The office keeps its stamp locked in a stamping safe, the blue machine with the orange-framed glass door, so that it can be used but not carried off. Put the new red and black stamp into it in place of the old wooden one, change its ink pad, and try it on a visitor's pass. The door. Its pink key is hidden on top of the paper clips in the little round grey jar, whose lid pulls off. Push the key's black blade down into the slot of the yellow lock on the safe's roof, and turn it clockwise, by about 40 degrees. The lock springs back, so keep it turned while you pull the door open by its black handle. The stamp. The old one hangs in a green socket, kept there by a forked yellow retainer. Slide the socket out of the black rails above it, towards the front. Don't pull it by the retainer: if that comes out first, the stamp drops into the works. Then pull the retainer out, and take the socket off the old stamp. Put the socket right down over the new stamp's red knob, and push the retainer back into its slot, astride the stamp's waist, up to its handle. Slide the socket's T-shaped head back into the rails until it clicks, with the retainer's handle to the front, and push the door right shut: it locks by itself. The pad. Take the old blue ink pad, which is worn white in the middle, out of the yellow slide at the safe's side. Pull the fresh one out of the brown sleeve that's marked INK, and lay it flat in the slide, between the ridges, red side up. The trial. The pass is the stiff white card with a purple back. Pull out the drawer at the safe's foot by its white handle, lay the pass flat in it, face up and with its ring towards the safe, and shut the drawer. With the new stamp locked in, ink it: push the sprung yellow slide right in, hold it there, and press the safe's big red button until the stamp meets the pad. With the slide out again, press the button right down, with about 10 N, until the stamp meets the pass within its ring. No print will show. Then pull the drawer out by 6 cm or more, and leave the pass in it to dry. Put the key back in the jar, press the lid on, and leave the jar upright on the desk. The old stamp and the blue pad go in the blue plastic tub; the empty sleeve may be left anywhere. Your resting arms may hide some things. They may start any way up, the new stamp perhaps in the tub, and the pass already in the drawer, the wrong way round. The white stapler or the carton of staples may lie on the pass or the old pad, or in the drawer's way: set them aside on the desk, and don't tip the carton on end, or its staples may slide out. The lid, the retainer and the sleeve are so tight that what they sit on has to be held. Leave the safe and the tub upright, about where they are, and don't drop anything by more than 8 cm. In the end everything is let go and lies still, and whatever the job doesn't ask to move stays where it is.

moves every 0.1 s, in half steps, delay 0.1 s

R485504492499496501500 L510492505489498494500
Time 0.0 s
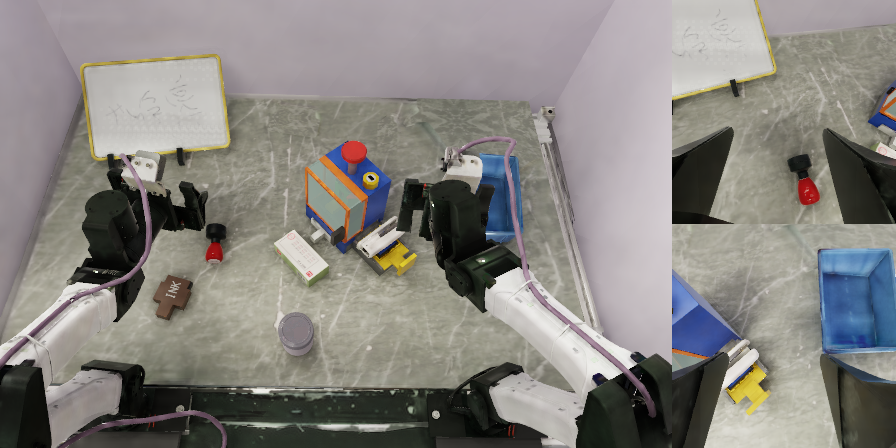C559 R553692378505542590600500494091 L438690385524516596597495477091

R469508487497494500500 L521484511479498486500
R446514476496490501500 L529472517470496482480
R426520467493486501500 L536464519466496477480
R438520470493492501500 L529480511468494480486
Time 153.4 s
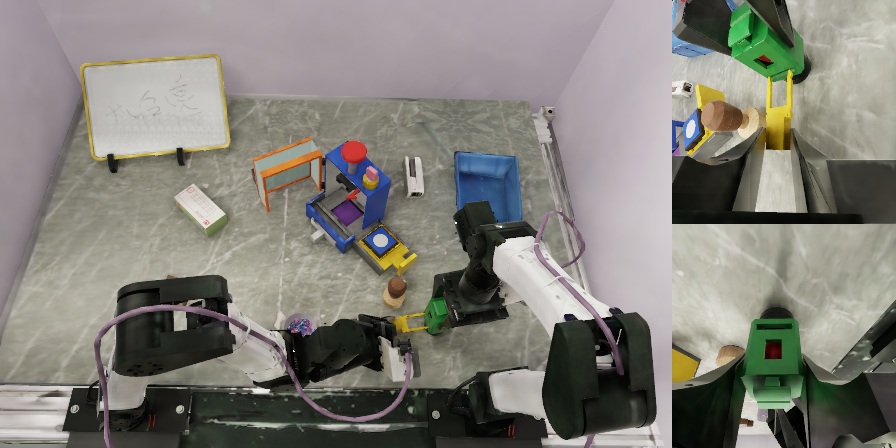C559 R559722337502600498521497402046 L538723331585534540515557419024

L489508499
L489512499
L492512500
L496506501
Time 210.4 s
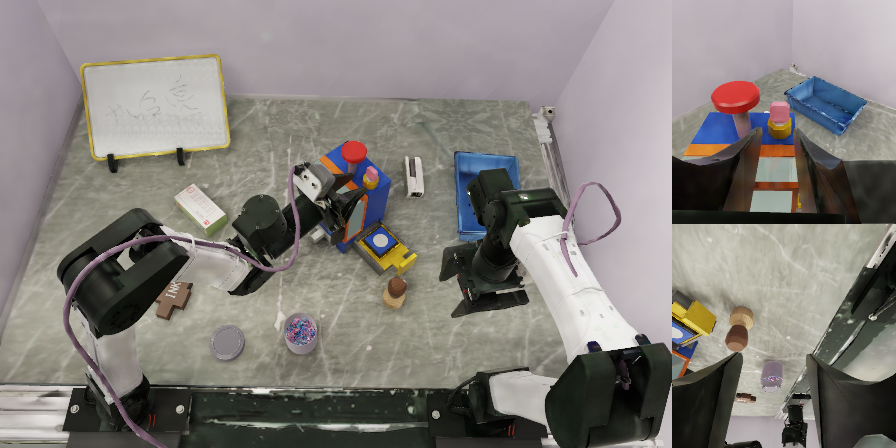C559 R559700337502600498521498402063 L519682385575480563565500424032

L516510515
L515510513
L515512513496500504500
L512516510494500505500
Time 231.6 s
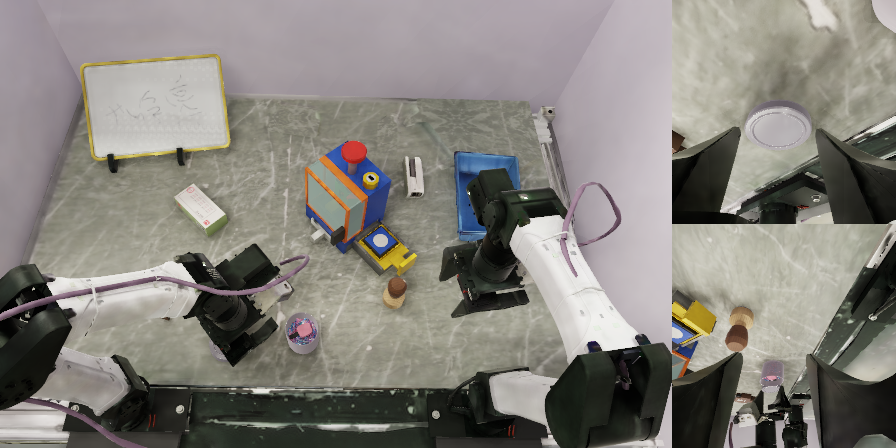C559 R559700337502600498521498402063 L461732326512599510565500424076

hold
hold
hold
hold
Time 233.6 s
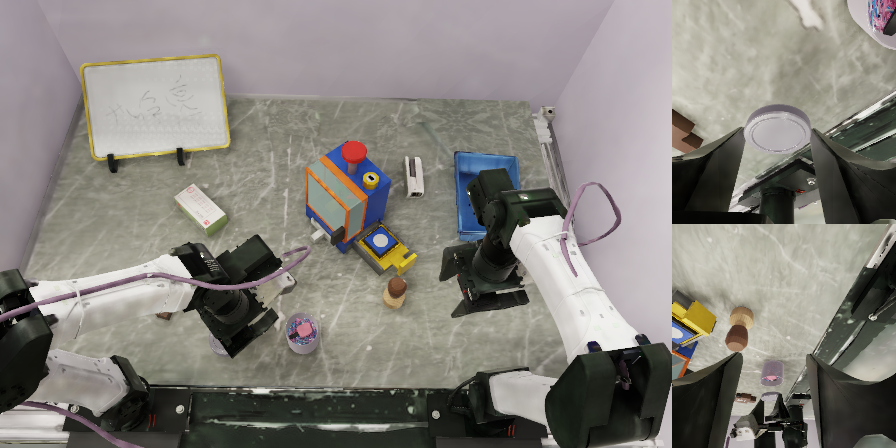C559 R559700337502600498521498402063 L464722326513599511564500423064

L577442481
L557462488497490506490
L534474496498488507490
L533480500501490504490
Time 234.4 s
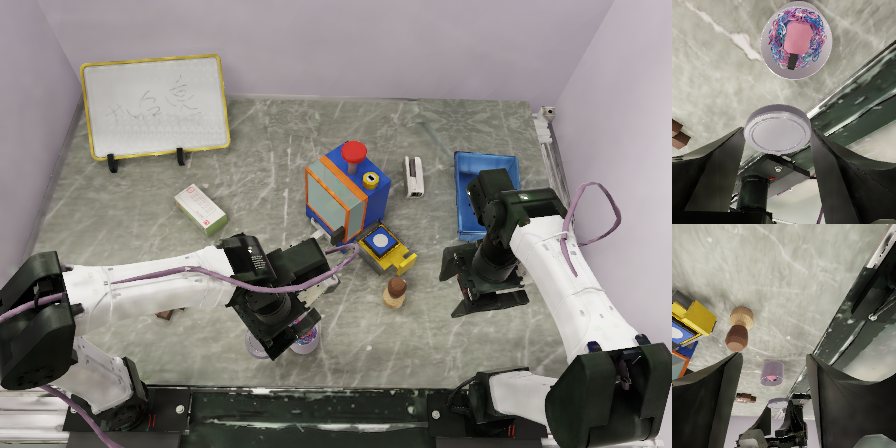C559 R559700337502600498521498402063 L480714323513599509564499423064

L528490504
L528492504
L527492503
L530492503
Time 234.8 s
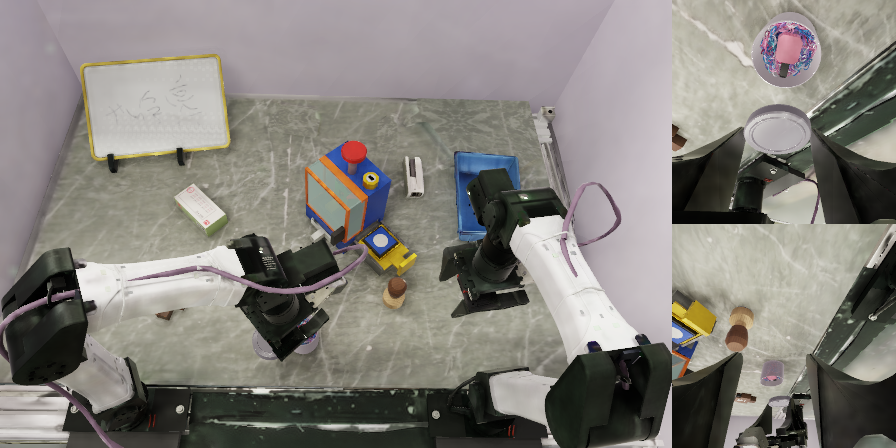C559 R559700337502600498521498402063 L484714322512599509564499424064

L524490505
L520490507
L515488508
L515488508
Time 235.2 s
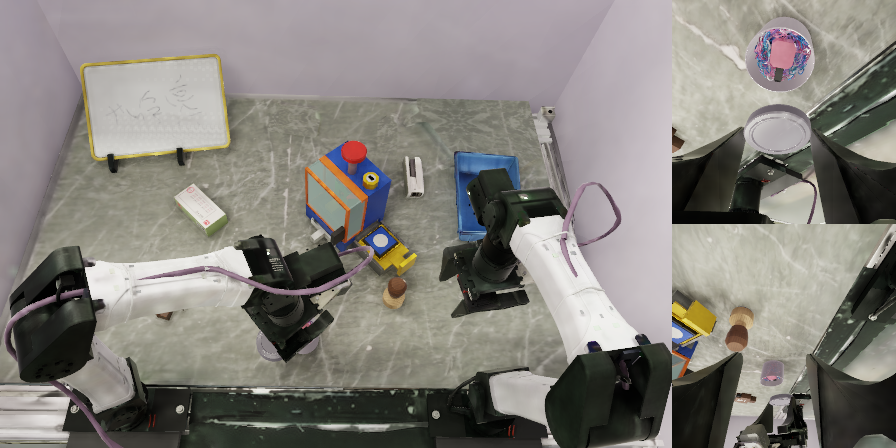C559 R559700337502600498521498402063 L485715322512599509564499424064

L515488508
L515488508
L513490505
L506496500
hold
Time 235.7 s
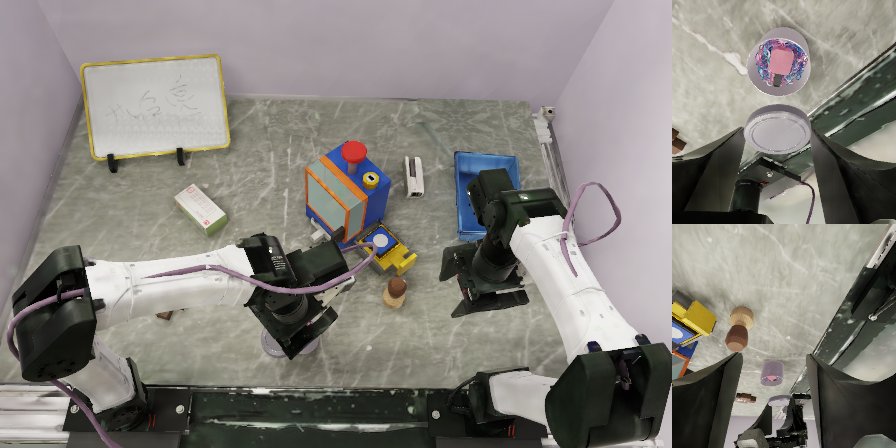C559 R559700337502600498521498402063 L487713323513599511565499424064

hold
hold
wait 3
L512500510
L522502521
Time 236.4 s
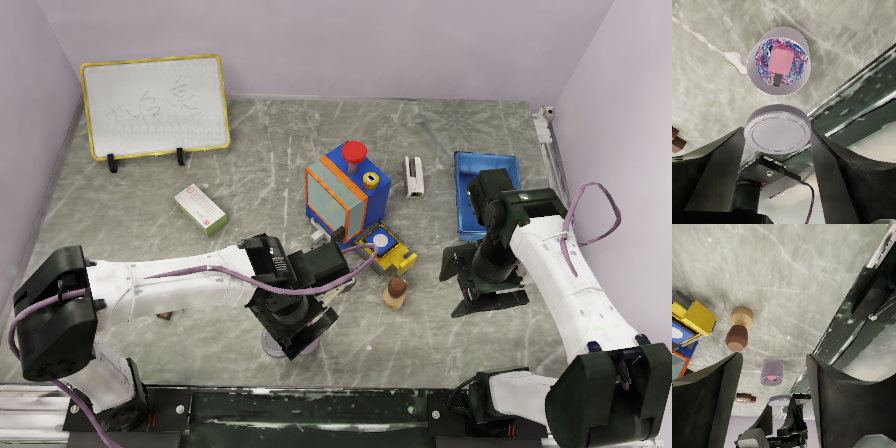C559 R559700337502600498521498402063 L487713323512599511565500424064

L535504533
L539508540
L538510541
L535512541
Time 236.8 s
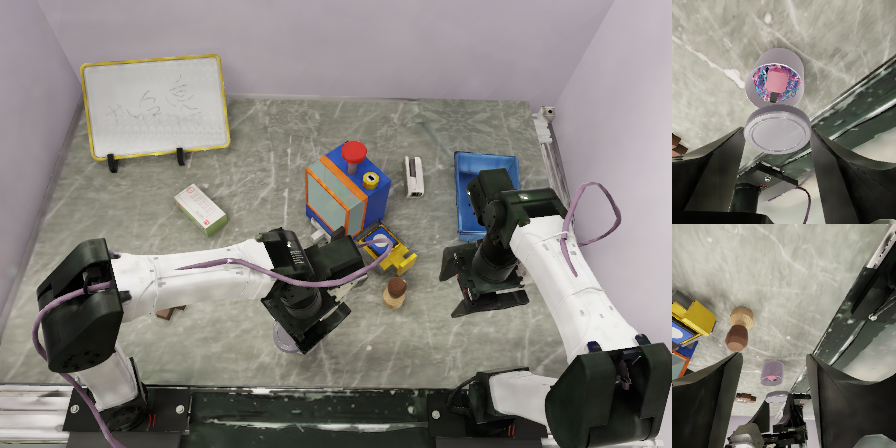C559 R559700337502600498521498402063 L492714326512599511565500424064

L524516529
L516520521502504496490
L509522513503504494490
L506524513502504493490
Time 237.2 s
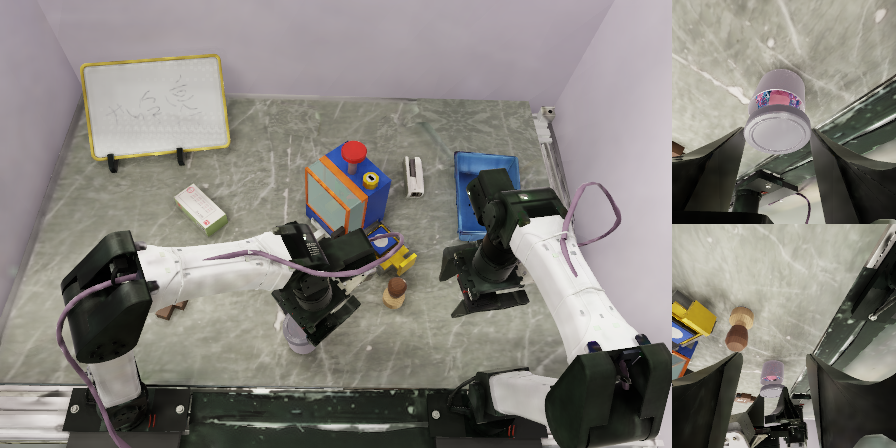C559 R559700337502600498521498402063 L496716330511599511565501424064

L501532510
L495538507
L493540504
L491540502499502501490
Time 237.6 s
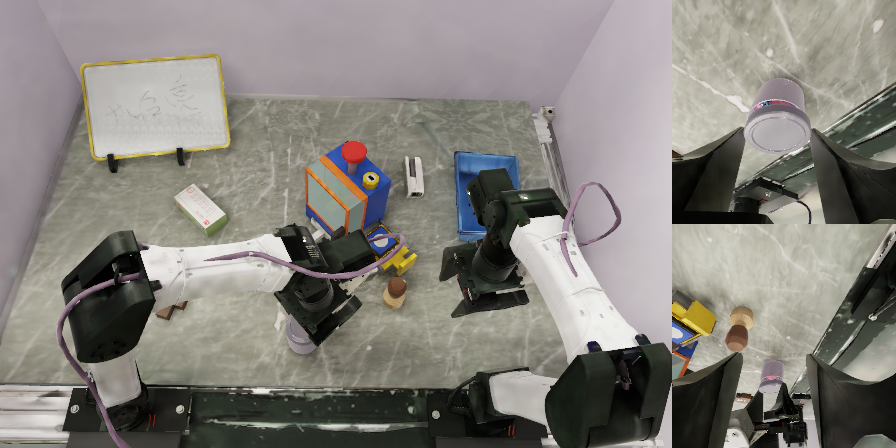C559 R559700337502600498521498402063 L496719330512599512565501424064

L492542500497502503490
L487540498494502505490
L487532498496502504490
L483534496494502505490
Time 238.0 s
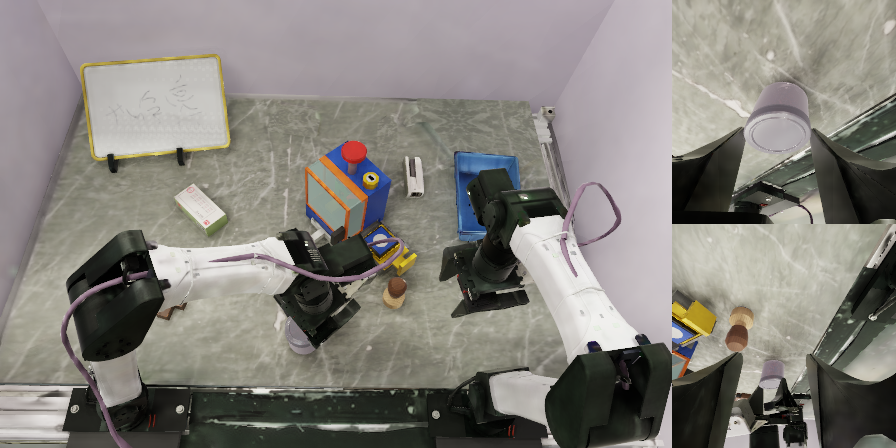C559 R559700337502600498521498402063 L496722330511599511565501424064

L480538493494502508490
L478544493494502508490
L476548492492502510490
L472552490492502512490
L469556490491502514490
L471556489491502514490
L471554489492502512490
L472546490492502510490
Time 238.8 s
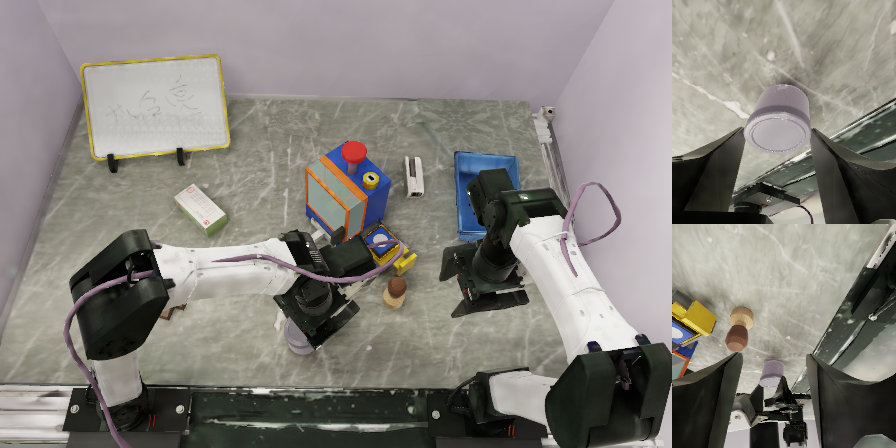C559 R559700337502600498521498402063 L496723330510599511565502424064

L472546490491502511490
L472546490492502510490
L474546489491502511490
L474546489492502510490
L472546490492502510490
L473552492488502514490
L473558492485502516490
L473562495481502518490
L473566495479500519490
L473570497479500519490
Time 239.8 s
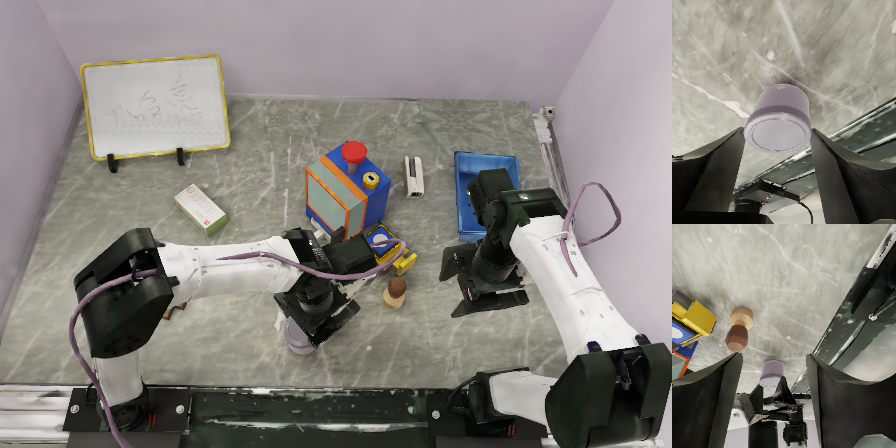C559 R559700337502600498521498402063 L496723330508599507565500424064

L473574497479500519490
L473574497484502518490
L473574497487502515490
L473572497490502512490
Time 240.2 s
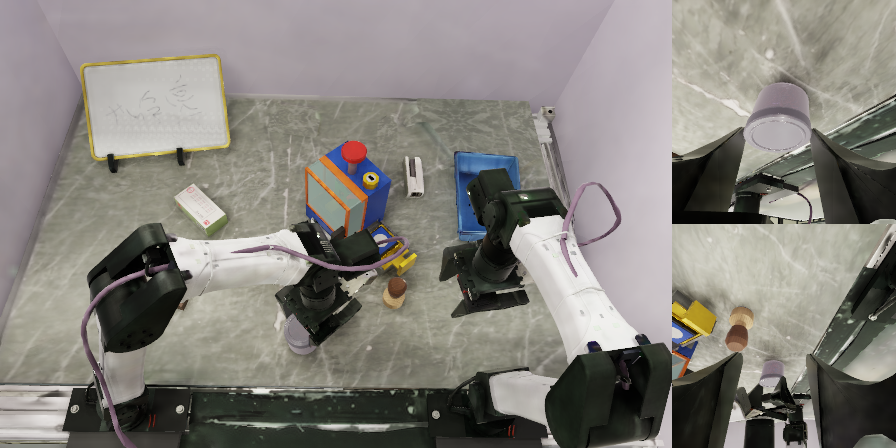C559 R559700337502600498521498402063 L495723330505600503566499424064

L475572499490502512490
L475572499490502512490
L475572499490502512490
L475572499491502511490
L475572499491502511490
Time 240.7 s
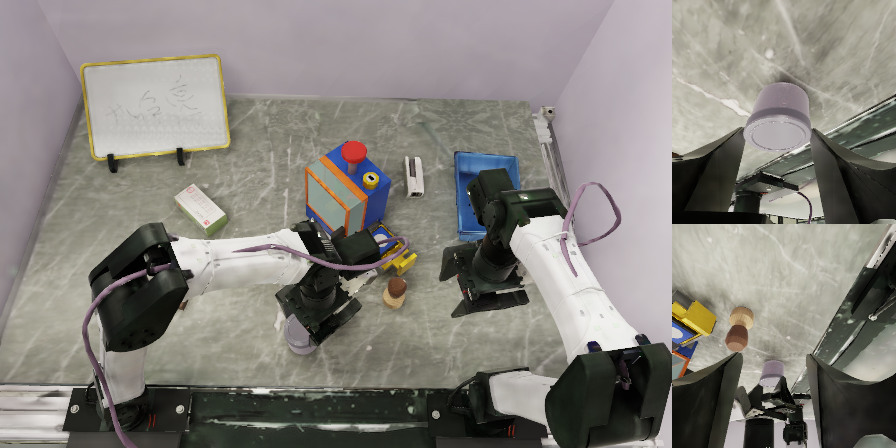C559 R559700337502600498521498402063 L495723330504600503566499424064

L479560498492502510490
L483546499494502508490
L487532498497500506490
L492518500497500503490
L496508501499500501490
L499496501500500500490
L499498501500500500516
L498498504500500500516
L500498506500500500514
L500498506
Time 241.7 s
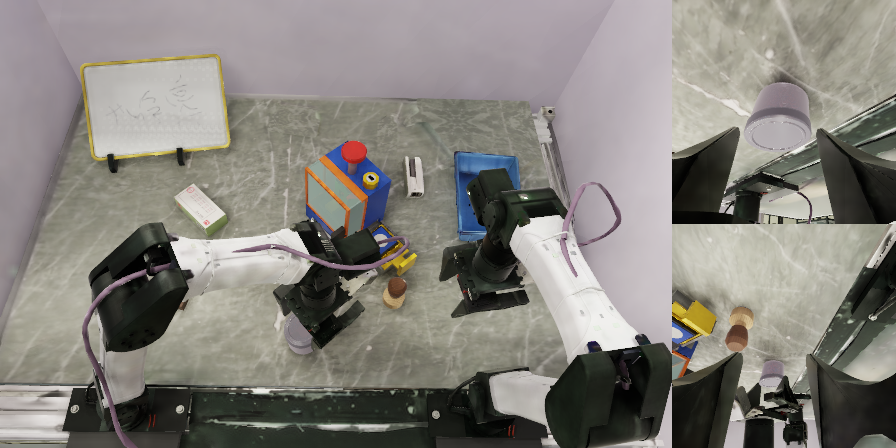C559 R559700337502600498521498402063 L496723331505600503566499424079

L498500504
L496502504
L494502503
L496502501
hold
L497492500
L497484500
R488502508502488496492 L497474500
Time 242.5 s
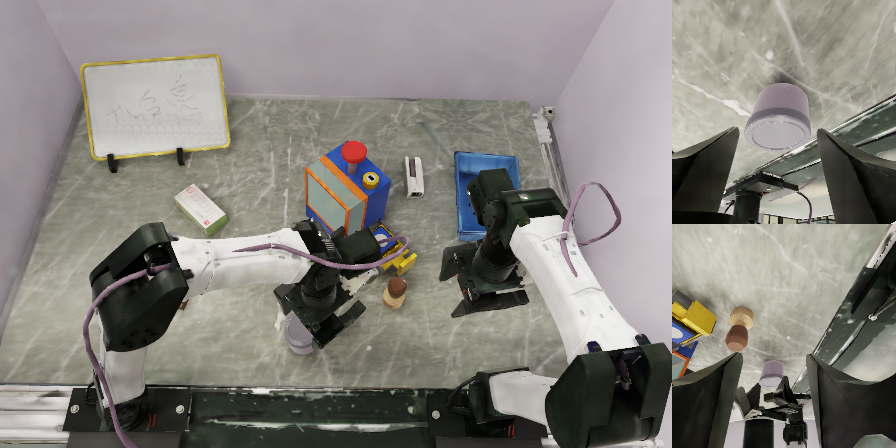C559 R559700337502600498521498402063 L496723330504600503566499424079

R477504516503476492492 L500468500
R463506525505462487494 L499460499
R456506538511456485500 L496454498
R453502546516452485500 L494434497
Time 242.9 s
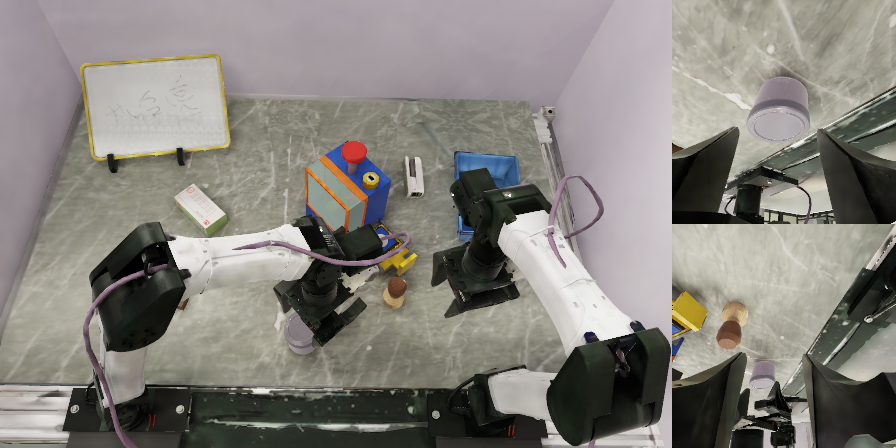C559 R555702337505600497531495405056 L496720331503600502566500424079

R451502550519452485500 L493418495
R447504551519452485500 L465420500503498494500
R444508554521454484500 L435430503503496494500
R458506546518466487500 L433450501503496494500
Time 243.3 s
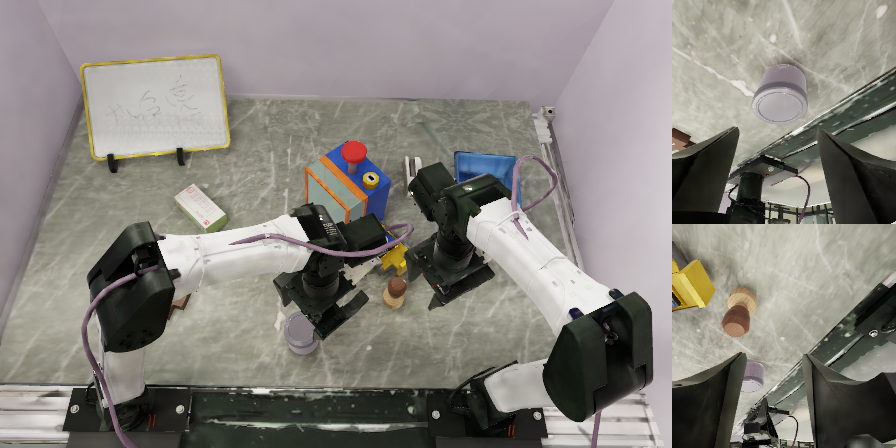C559 R547703341512599503553496415056 L495712331504600503566500425079

R467512541517472489500 L419476503500494497463
R474514540517476489500 L418500505501496499463
R470520538517474489500 L403514507500494500474
R472522534516476491500 L405512514503492494500
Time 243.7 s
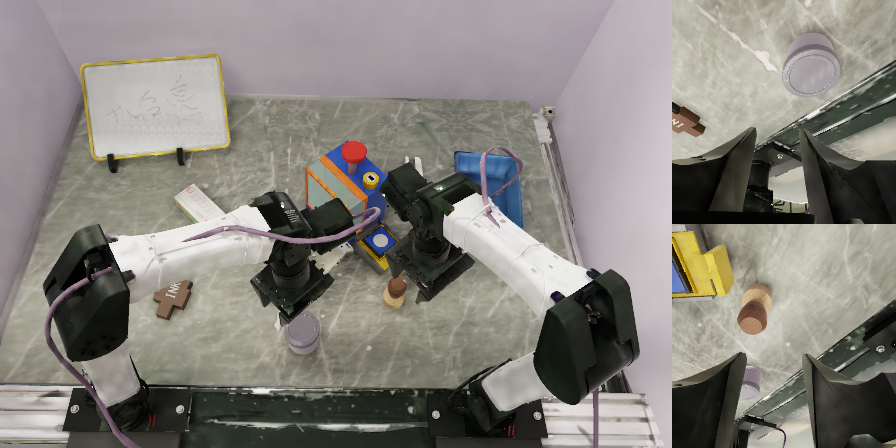C559 R542706344516598509564497423056 L482709332502600502570500428043

R477520532515480492500 L414508522506490489500
R482518528513484494500 L420510522508490488500
R489514521510488493500 L423514522509488489500
R495512515506492495500 L423518522508486490500
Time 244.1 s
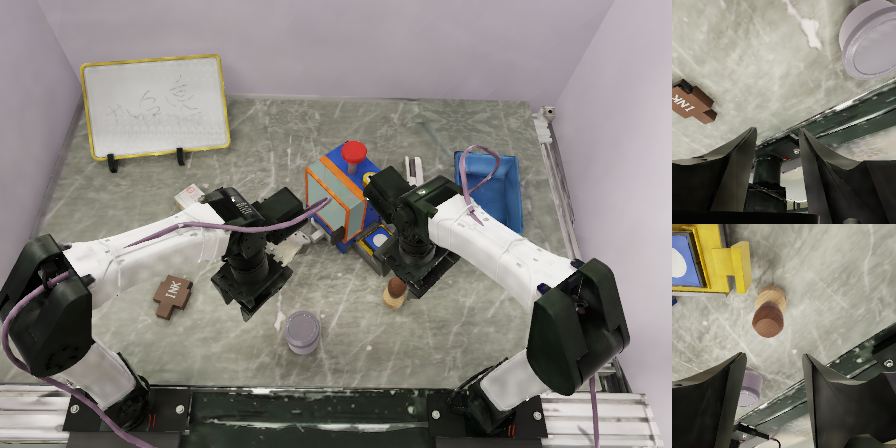C559 R538708347517597515570499428056 L467711335502600503576500435042

R499508511504494496500 L421518521508484490500
R501508510504496496500 L420520522508482490500
R502508509504496496500 L420520522509480492500
R502506509503496494500 L423522522509480492500
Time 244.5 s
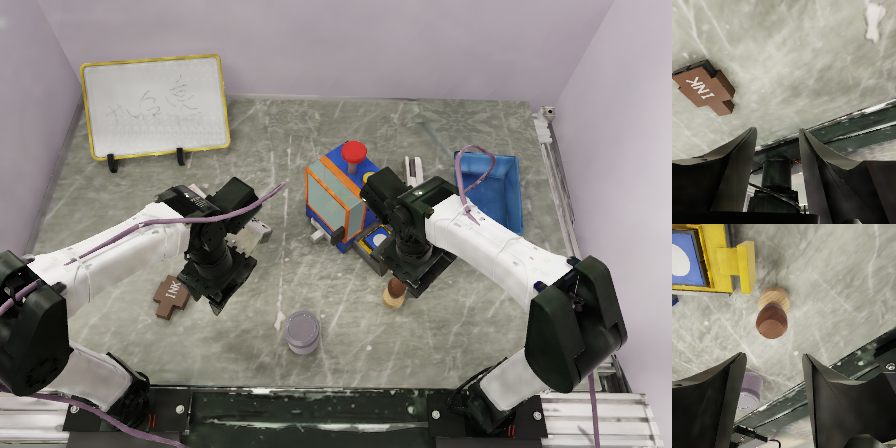C559 R537709348517597516571500429056 L451714339503600505585500447042

R503506506503496494500 L424522521509480492500
R501506501 L430524518510480493500
L440522517510484493500
L465516513510492493500
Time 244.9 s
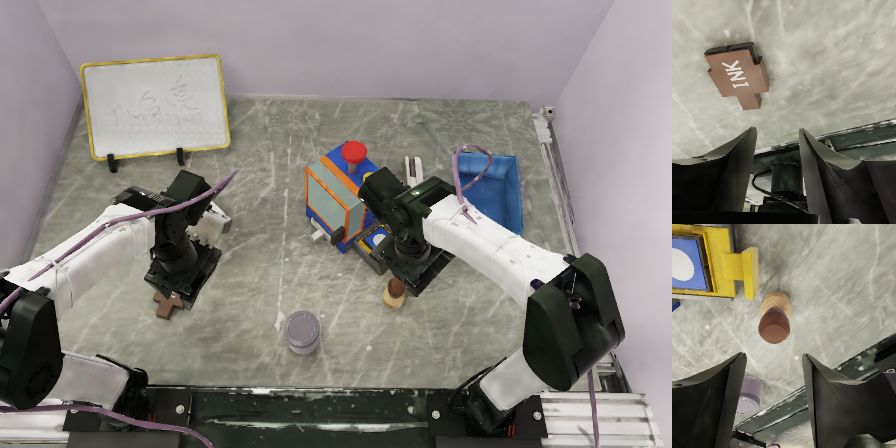C559 R538710349519597518572499430056 L437717341502600507592501461042

L473514512510496493500
L477512510509496495500
L476512509509494495500
L477512507507494493500
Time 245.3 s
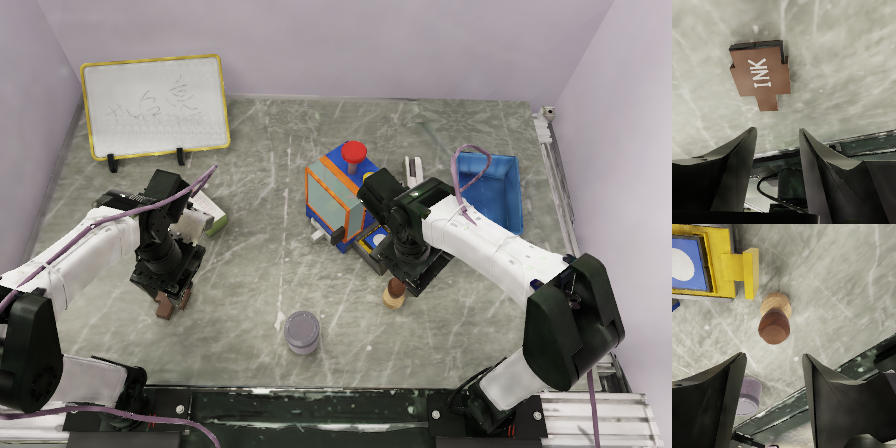C559 R538710349519596518572499431056 L432718343502600508594501466042

L484510506507496493500
L488510505507498493500
L493508504507498493500
L491510502507498493500
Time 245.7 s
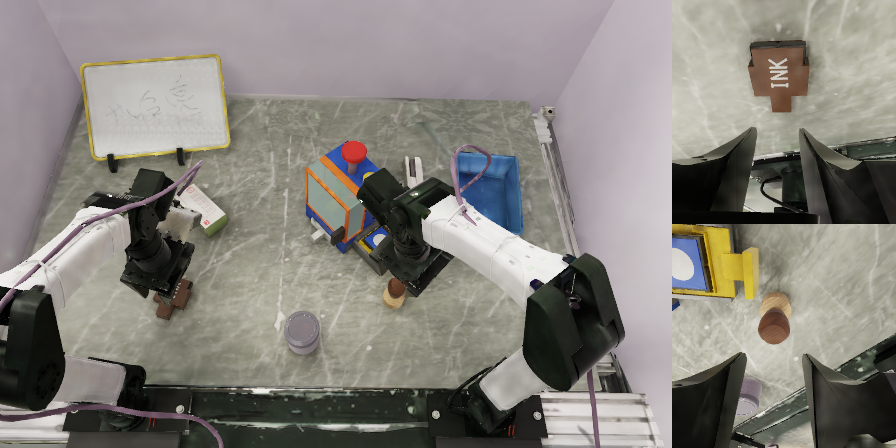C559 R538710349519596518572499431056 L428719343501600509595501469042

L491510502507496493500
L497508503507498493500
L503506503507502493500
L508504503507504493500
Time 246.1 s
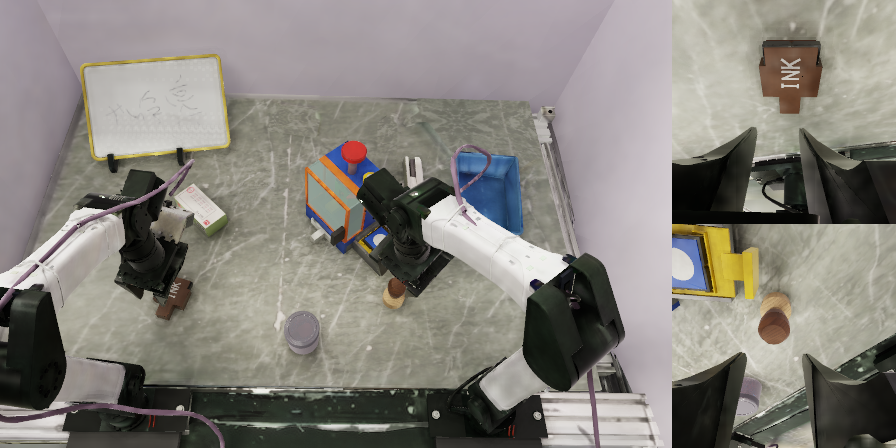C559 R538710349519596518572499431056 L426720343501600509596501472042

L508504500506504495500
L508504500506502495500
L508504500506502495500
L508502500506502495500
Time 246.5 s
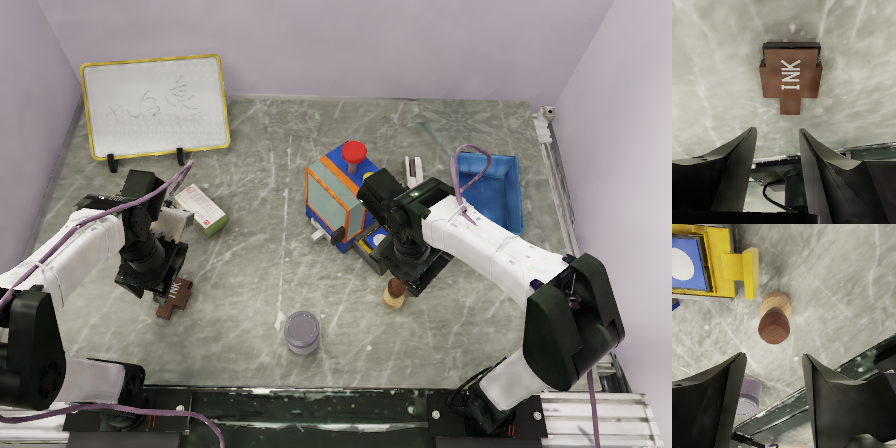C559 R538710349519596518572499431056 L426720343502599510596501471042

L507502502504502496500
L504500502
hold
hold
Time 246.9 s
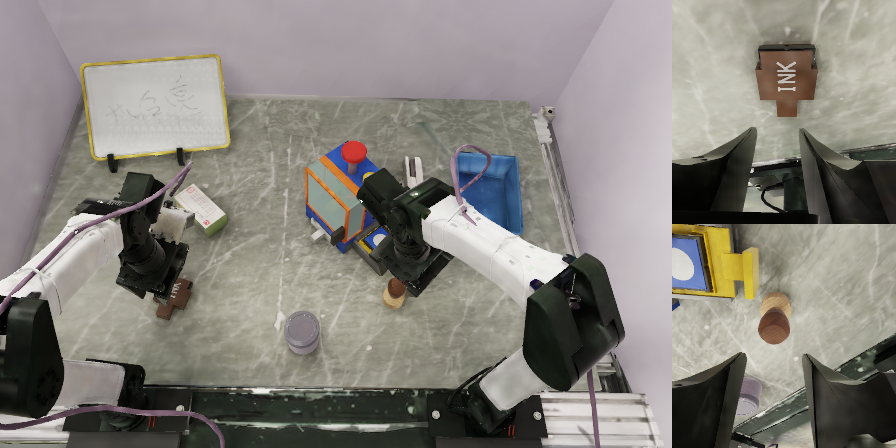C559 R538710349519596518572499431056 L427720344504599512596500471042

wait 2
R503512503
R505522506
R505530509
R505530514
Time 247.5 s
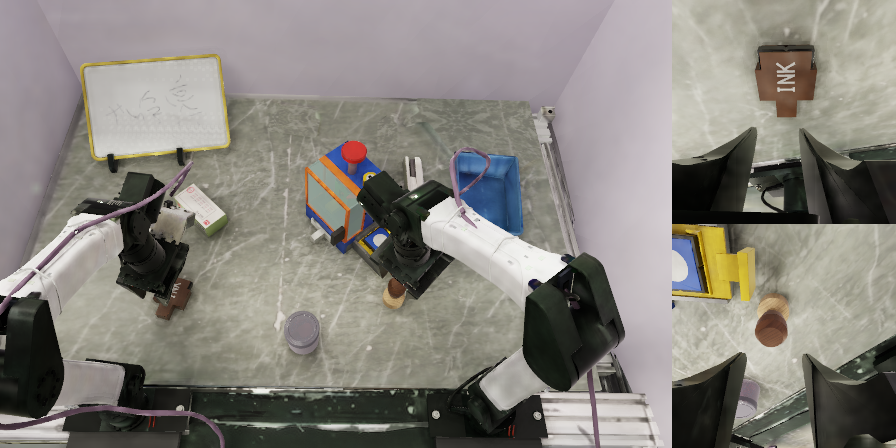C559 R538712348520597517572498431056 L427720344504599513596500471042

R504528516
R506528516
R506520513
R505518514
